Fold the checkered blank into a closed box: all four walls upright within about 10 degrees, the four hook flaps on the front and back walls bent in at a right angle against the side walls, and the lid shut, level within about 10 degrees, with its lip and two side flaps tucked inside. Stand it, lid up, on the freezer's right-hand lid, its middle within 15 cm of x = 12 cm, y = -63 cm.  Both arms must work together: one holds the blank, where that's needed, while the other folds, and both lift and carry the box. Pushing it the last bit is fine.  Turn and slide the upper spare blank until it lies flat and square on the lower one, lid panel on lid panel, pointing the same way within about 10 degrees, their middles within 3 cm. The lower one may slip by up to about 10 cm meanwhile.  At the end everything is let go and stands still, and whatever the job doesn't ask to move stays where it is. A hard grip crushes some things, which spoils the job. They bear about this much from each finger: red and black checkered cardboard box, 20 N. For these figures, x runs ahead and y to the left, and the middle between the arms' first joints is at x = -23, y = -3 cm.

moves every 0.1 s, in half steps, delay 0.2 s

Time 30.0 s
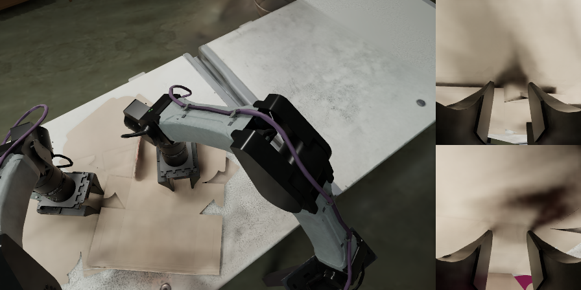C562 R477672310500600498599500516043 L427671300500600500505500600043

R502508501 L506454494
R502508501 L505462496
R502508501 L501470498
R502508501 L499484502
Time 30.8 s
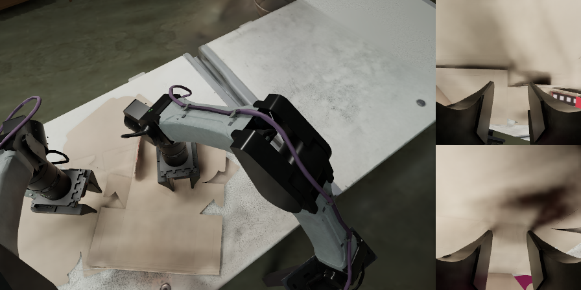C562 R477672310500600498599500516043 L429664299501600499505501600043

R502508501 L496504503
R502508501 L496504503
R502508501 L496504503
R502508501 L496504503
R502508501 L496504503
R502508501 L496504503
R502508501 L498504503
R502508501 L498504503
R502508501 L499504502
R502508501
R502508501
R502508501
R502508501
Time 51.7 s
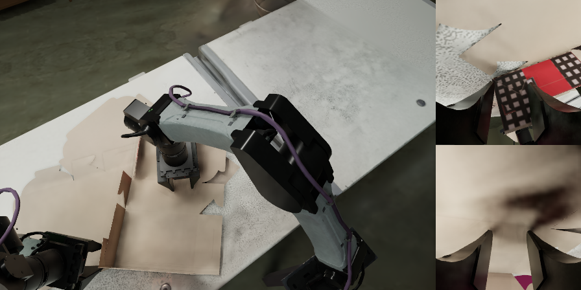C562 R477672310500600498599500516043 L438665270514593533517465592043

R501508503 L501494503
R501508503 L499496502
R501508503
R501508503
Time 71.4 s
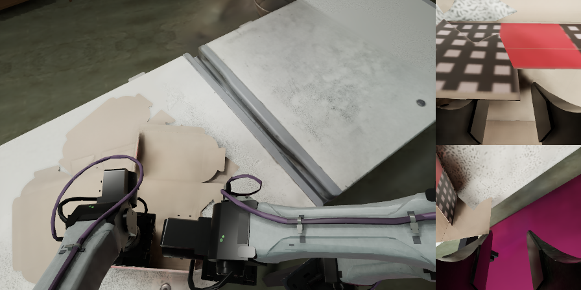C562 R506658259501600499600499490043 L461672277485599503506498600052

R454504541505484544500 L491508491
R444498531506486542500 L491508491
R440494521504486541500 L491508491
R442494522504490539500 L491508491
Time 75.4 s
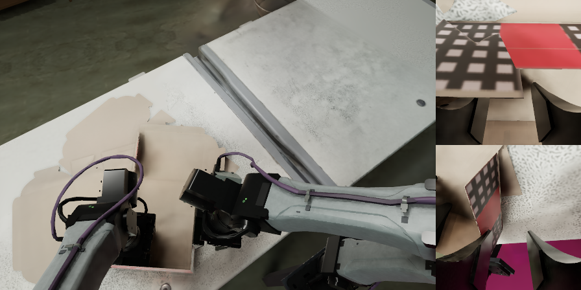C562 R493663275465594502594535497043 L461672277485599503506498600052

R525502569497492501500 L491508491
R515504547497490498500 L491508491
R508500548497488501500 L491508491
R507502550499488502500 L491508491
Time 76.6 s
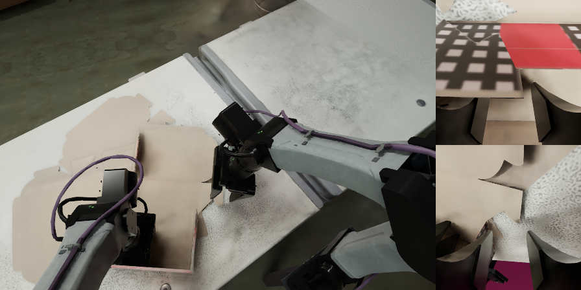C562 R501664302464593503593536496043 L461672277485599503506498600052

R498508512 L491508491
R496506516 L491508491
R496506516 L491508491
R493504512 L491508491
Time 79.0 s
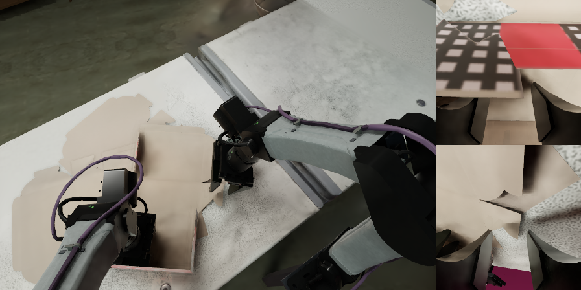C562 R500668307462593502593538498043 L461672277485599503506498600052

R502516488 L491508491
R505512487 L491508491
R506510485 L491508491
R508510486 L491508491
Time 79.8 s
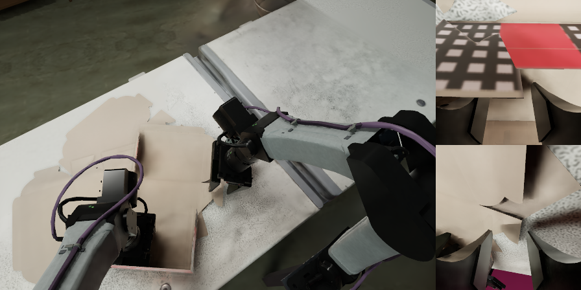C562 R500669307462593502592538498043 L461672277485599503506498600052

L491508491
L491508491
R496500500 L491508491
R490500501 L491508491
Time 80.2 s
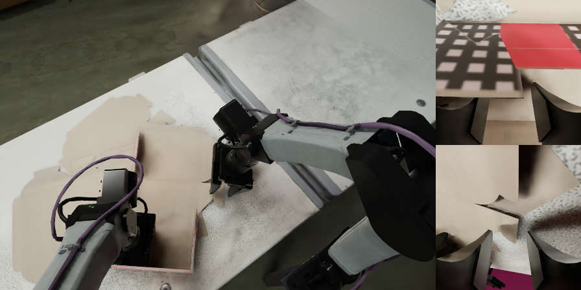C562 R500670306463593501593537498043 L461672277485599503506498600052

R486500501 L491508491
R484500505 L491508491
R479498509 L491508491
R481496514 L491508491
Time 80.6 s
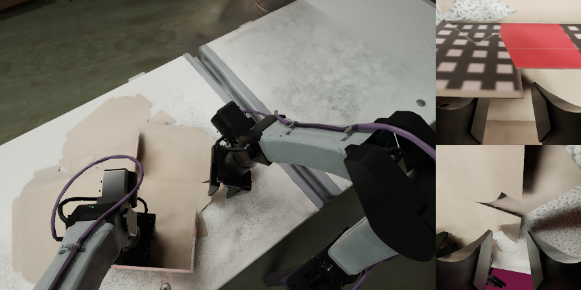C562 R500670305463593500593537497043 L461672277485599503506498600052

R484496516 L491508491
R488496516 L491508491
R491496516 L491508491
R491496516 L491508491
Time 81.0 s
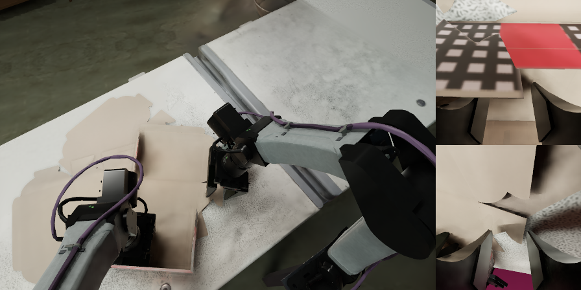C562 R498671304463593499593537497043 L461672277485599503506498600052

R491496516 L491508491
R492496514 L491508491
R496496511 L491508491
R496496507 L491508491
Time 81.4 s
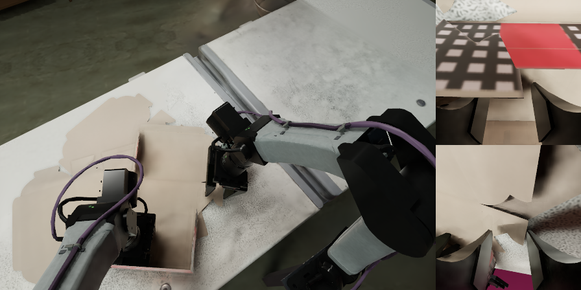C562 R498670305463593500593537497043 L461672277485599503506498600052

R497496505 L491508491
R498496503 L491508491
R499496502 L491508491
R497496501 L491508491
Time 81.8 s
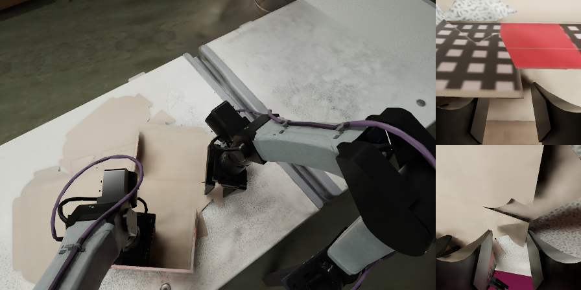C562 R497670306463593501593537497043 L461672277485599503506498600052

L491508491
L491508491
L491508491
L491508491
R497490501 L491508491
R499482502 L491508491
R499474502 L491508491
R500466500 L491508491
R501464498 L491508491
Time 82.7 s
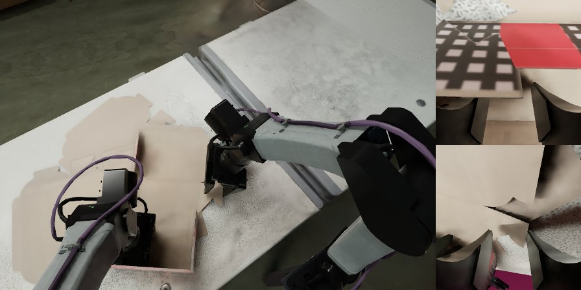C562 R497670306464593501593536497043 L461672277485599503505498600052

R502460497 L491508491
R510482494 L492508489
R519504490 L493508492
R513520484 L492508489
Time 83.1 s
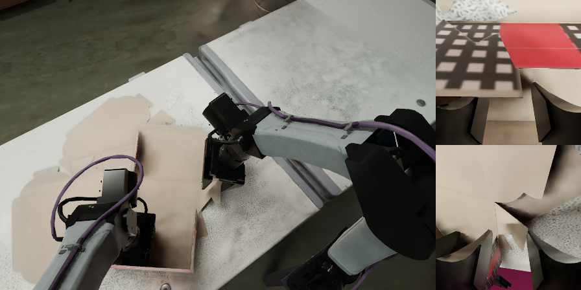C562 R496665308462593503592538498043 L461672277485599503505498600052

R504528481495500497500 L492508489
R498526483 L492508489
R495524484495500497500 L492508489
R494506485493500496500 L491508491
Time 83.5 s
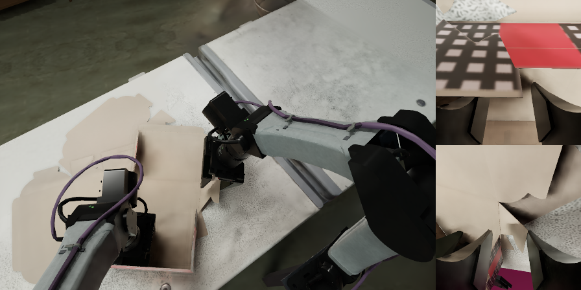C562 R495665309461592504592539498043 L461672277485599503505498600052

R492488489495502497500 L492508489
R486474492 L492508489
R485470489494502494500 L494508490
R488478484492502493500 L492508489
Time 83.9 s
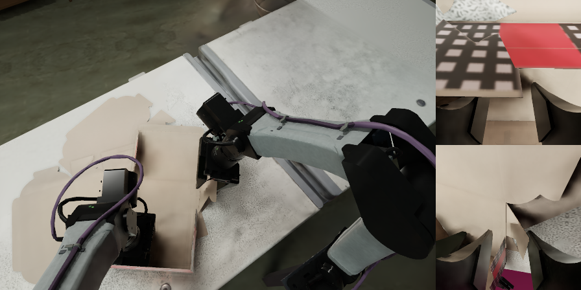C562 R491664309460592504592540499043 L461672277485599503505498600052

R494486483491502491500 L492508489
R506502481490502490500 L494508490
R514512483491502488500 L492508489
R520518484491504488500 L491508491
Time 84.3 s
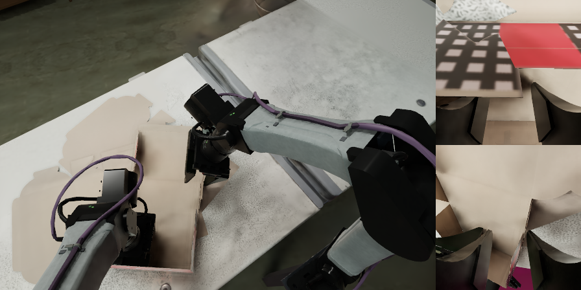C562 R486658309458590505591542500043 L461672277485599503505498600052

R520518484491502488500 L492508489
R519516486491502491500 L494508490
R519516486491502491500 L492508489
R516514488493502492500 L492508489
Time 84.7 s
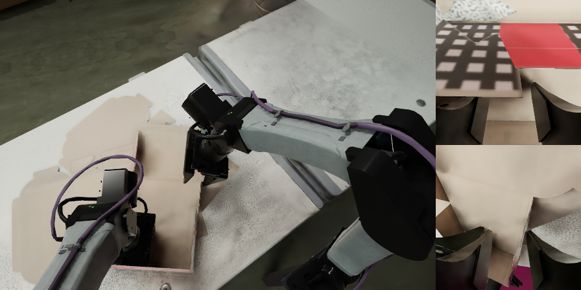C562 R486658309459591504591541499043 L461672277485599503505498600052

R515510490495502493500 L491508491
R511508492 L492508489
R507506495 L494508490
R504504497 L492508489
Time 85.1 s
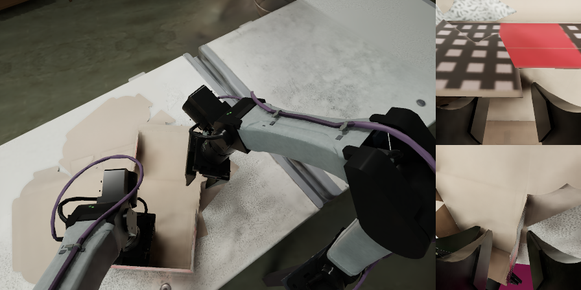C562 R487659308462592502592538498043 L461672277485599503505498600052

R502504497 L492508489
R502504497 L492508489
R502504497 L492508489
R502504497 L492508489
R502504497 L491508491
L492508489
L492508489
L492508489
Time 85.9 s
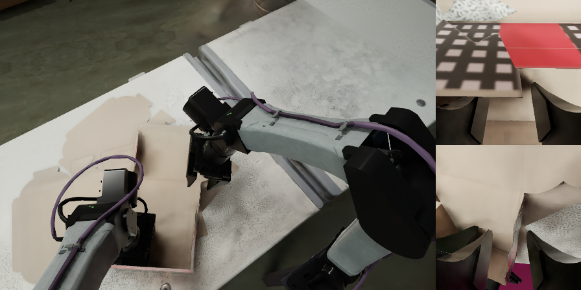C562 R488660307463593502593537497043 L461672277485599503505498600052

L491508491
L492508489
R505472507502500501460 L494508490
R508444514502500501460 L492508489
R524444539502500501475 L492508489
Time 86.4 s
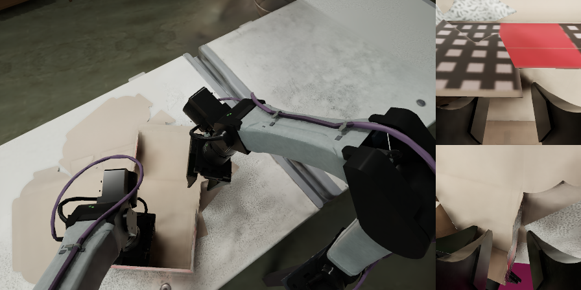C562 R488660307463593501593537497034 L461672277485599503505498600052

R530446565503498506500 L492508489
R533452592505500512500 L494510490
R524454589508502514500 L494514483491500504500
R524464596513502518500 L491516467486500504500
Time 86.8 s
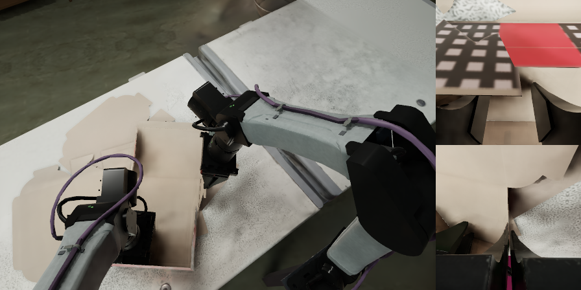C562 R493658308467594497594533497001 L461671279485599506505495600052

R522474604514502524500 L489518455479500504500
R523480611515502527499 L489520450477500503500
R523486627521504532499 L489520446476500505500
R514492631523502540499 L494518449477502501500
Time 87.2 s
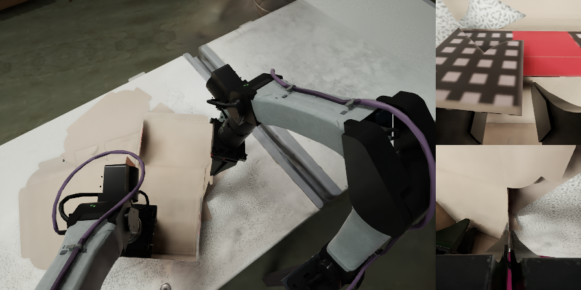C562 R497658316461592492592539495001 L461671282484598511505489599052

R506492629528500541499 L494518442474502501500
R501498645534502542499 L494518437472504501500
R499500658540504539499 L494518433471504502500
R499498649543506529499 L493518430469504501500
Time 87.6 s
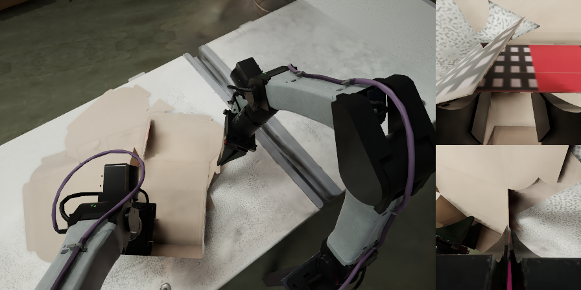C562 R500660322447583485585552489001 L461671285484598514504486599051

R504502649546510524499 L495520424467504502500
R498514643547512515499 L495520419465504501500
R492522642545512509499 L496520417463504500500
R491528639546514503499 L495520415463504500500
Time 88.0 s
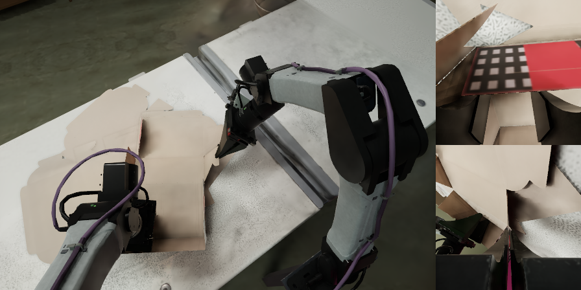C562 R499661328435574482576564489001 L461670287484597517504483598050

R492530633547514499498 L497520411462504499500
R498532623544516495498 L499520412462504499500
R498532618541516493498 L498520414463504500500
R500534615540516490497 L498520414463504500500
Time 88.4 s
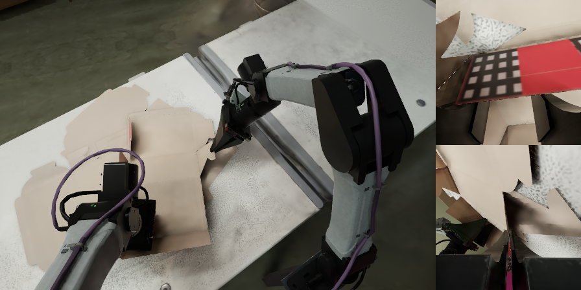C562 R495663333430570484571569491002 L461671287483597518504483598050

R499536612538516489497 L498520414462504499500
R501538608539518487497 L498518414462504499500
R502542607537518486497 L498518414463504500500
R506540604537516486497 L498518414463504500500
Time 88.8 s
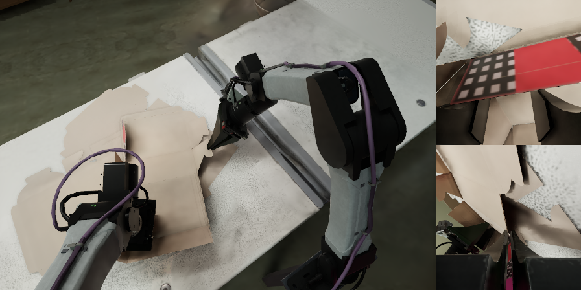C562 R493664335429568485570571492003 L461671287483597517504483598050

R510538602537516486497 L498518414462504499500
R512536598537516484497 L498518414462504499500
R514536597537516484496 L498518414463504500500
R515536596537516484496 L498518414463504500500
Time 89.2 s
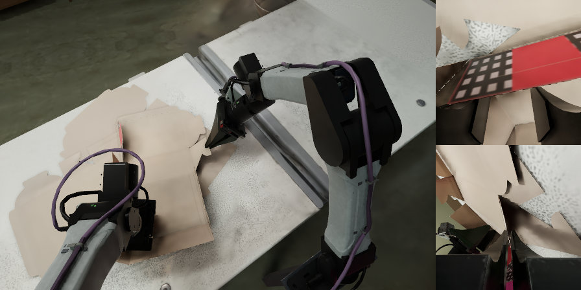C562 R492664336428568485569572491003 L461671287483597517504483598050

R515536596537516484496 L498518414462504499500
R515534596537516484496 L498518414462504499500
R515534596537516484496 L498518414463504500500
R509516549518508492523 L498518414463504500500
R503498499500500500523 L498518414462504499500
R524458502499500502517 L498518417464504498500
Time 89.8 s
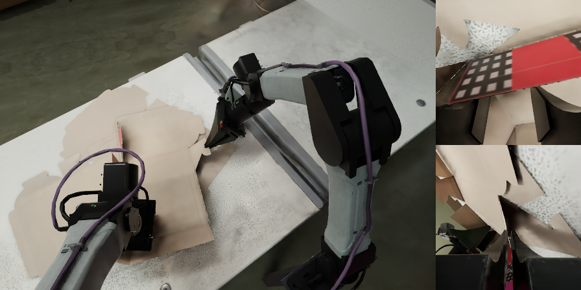C562 R492665337429569486570571492006 L460671287483597517504483599050

R546414500496498507500 L501516429470504497500
R541416505498498508500 L502514435471504498500
R524418514505498512500 L501514436471504498500
R503434506508494514500 L501514436471504498500
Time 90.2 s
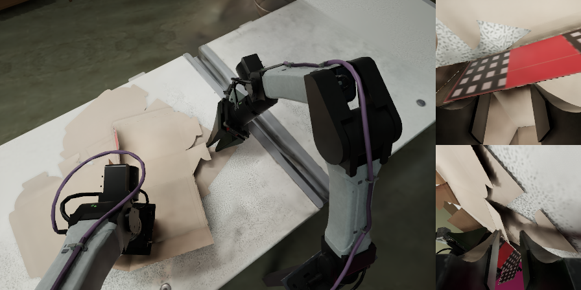C562 R497665337432572485573567488025 L460671284482597513504487599050

R496448500507494513500 L501514436472504496500
R493452501507494513500 L501514436472504496500
R493452505507496513500 L501514436472504496500
R492456507508496511500 L501514436472504496500
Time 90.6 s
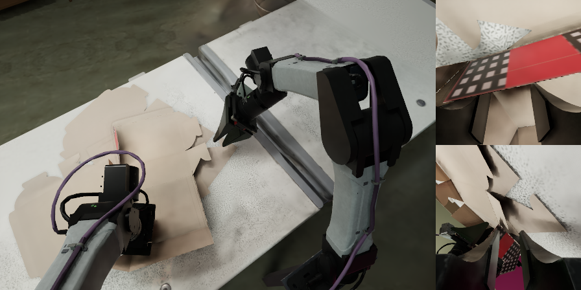C562 R500662338432572486573567488025 L460671284482597513504488599050

R493468508507498508500 L501514436472504496500
R496484503504498505500 L501514436472504496500
L501514436474504497500
R500504500 L502514439474504497500
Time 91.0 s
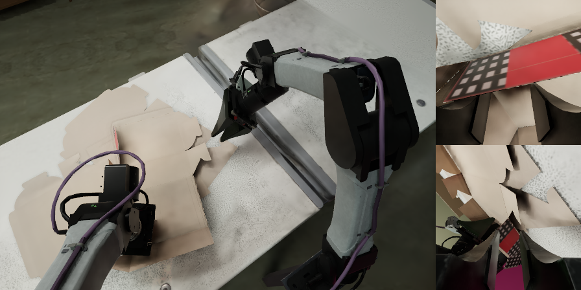C562 R498656338429569487570571492025 L460671284482597513504488599050

R502504501 L502514439474504497500
R502504501 L500514438474504497500
R502504501 L500514438474504497500
R500504500 L500514438474504497500
R500504500 L502514439474504497500
R500504500 L500514438474504497500
R502504501 L500514438474504497500
R502504501 L500514438474504497500
R500504500 L502514439474504497500
R500504500 L502514439474504497500
R500504500 L500514438474504497500
R502504501 L500514438474504497500
R502504501 L500514438474504497500
R500504500 L502514439474504497500
R485504498503494490540 L502506467474504497500
R470506497507488479540 L505498496474504497500
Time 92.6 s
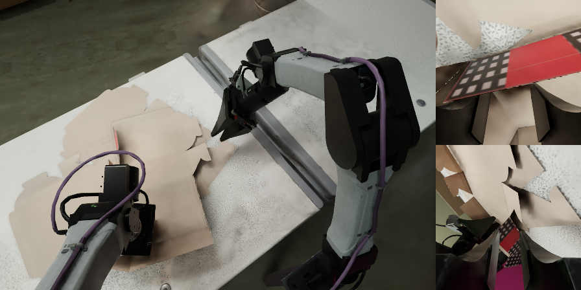C562 R498656338428568487569572492025 L460671284482598513504488599050

R462504499510486474540 L506494515474504497500
R451512493511482465522 L509470528483504497500
R453524490508482457515 L513444539494502499500
R453534485508482449500 L517424539499500497500
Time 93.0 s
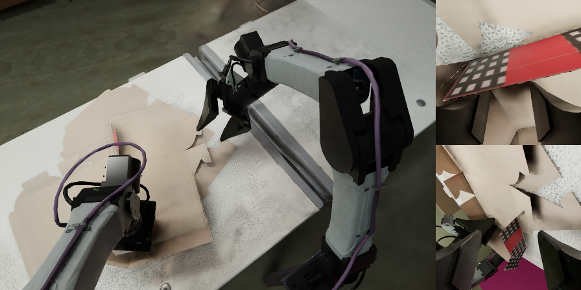C562 R493653339433573487573568502077 L460672284482598503504498600050

R455538482508484445500 L523410533501498494500
R458542472509488443500 L516408512500490488500
R461548467510492441500 L512410491497484485500
R462552465511494440500 L512410479496478482500
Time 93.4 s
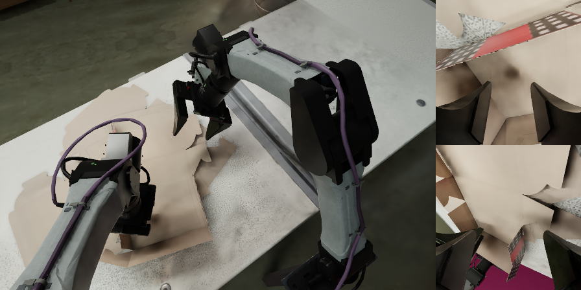C562 R481654337449585487583553519085 L460664291481598502505499600051

R463552468513496441500 L513400480500476479500
R465550469515496440500 L511388485505472478500
R473548471516498443500 L510382487508474477500
R493540480511502451500 L513396489509480480500
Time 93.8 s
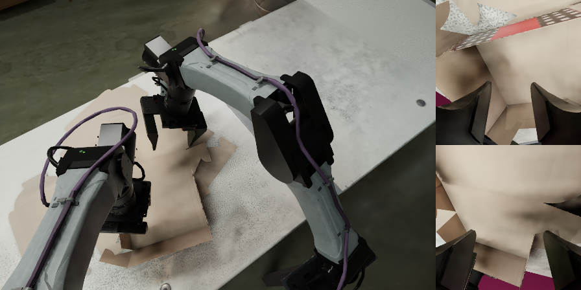C562 R469658331470595491590531530085 L460657289484599495498505600051

R512548486507506458500 L517420491510486483500
R523554492503508465500 L520440493509490484500
R522558501503510470500 L520448497510492487500
R516556500503508474500 L517448503511494488500
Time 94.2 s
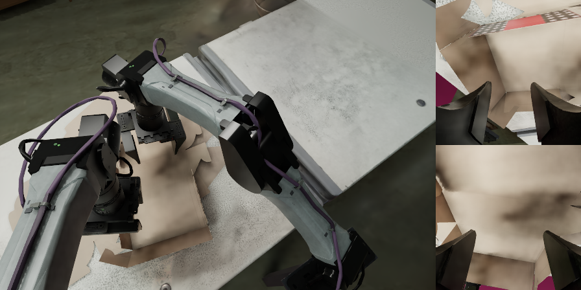C562 R462662326486599496592515536085 L459649287488599493491505599051

R512548500504506477500 L516450504513494489500
R507540495505504480500 L515450506513494489500
R509538496503504483500 L512454507513494489500
R514540496502504485500 L509466505509496491500
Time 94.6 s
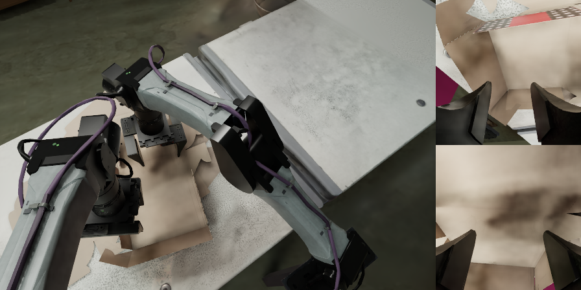C562 R462667327493600497594508534085 L460647286490599493489506599051

R516542500502504485500 L506486501505498496500
R518546501502504485500 L504502500
R518546501502504485500 L502506501
R516544500501504487500 L500506500
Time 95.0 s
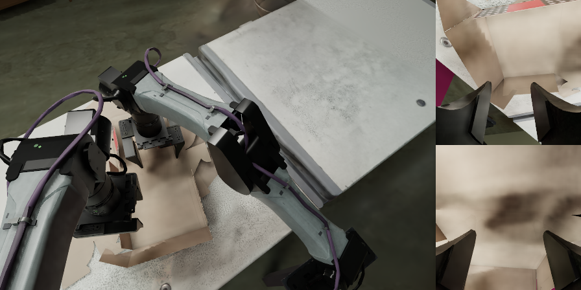C562 R462668326494600498594507534085 L461642287493600498487501599051

R513542501501504487500 L500506500
R513540501502504488500 L500506500
R513540501502504488500 L500506500
R512538502502504488500 L500506500
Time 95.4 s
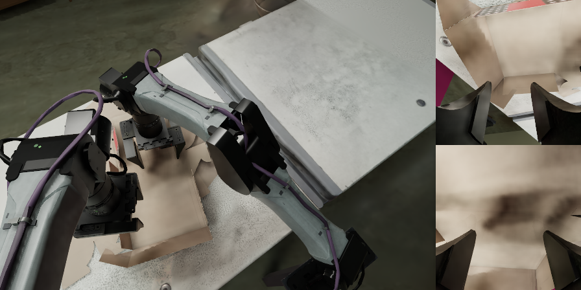C562 R462668326495600498594506534085 L461642287493600498487501599051

R508532502502502492500 L500506500
R503522502 L500506500
R502512501 L501504503
R502512501 L500502504
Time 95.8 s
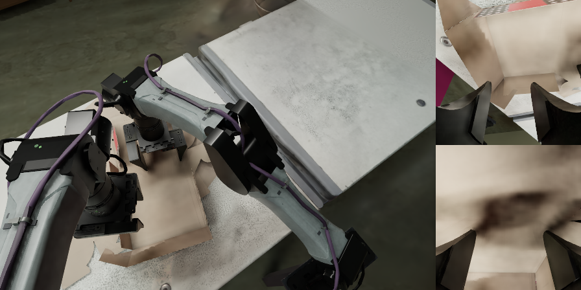C562 R464672326499600498595502532085 L461642287494600498487501599051

R502512501 L500502504
R503512499 L500502504
R504512500
R504510500
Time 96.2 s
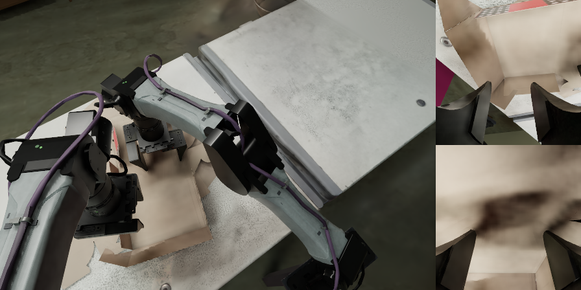C562 R464672326499600499595501532085 L461642287494600498487501599051

R504510500
R504510500
R504510500
R508508498499504497500
R512506495499506497500
R521504491499512497500
R527502488499516497500
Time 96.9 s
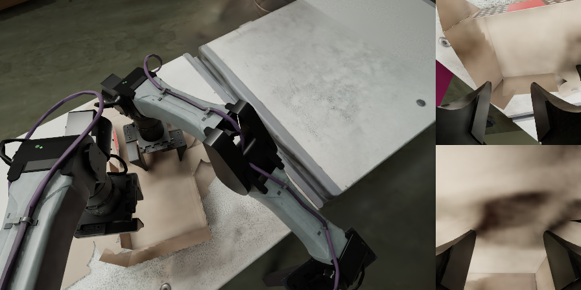C562 R464672326499600499595501532085 L461642287493600499487500599051

R535500483497520496500
R538500482497522498500
R539498480497522498500
R541496480497524498500
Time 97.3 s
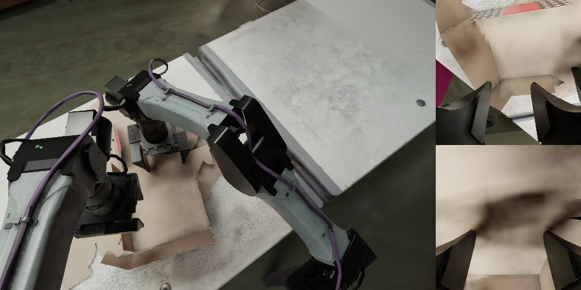C562 R466672325499600501597501526085 L461642287493600499487500599051

R542496482497526498500
R544494483497526498500
R542492487497524498500
R539490487497522498500
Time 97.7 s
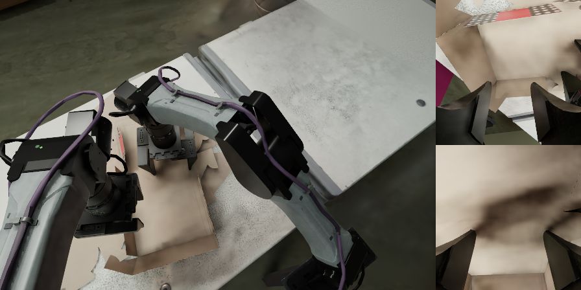C562 R471672321499600501599501516085 L461642287493600499487500599051

R533490491497518498500
R530490492497516498500
R530490492497514498500
R530490492497512498500
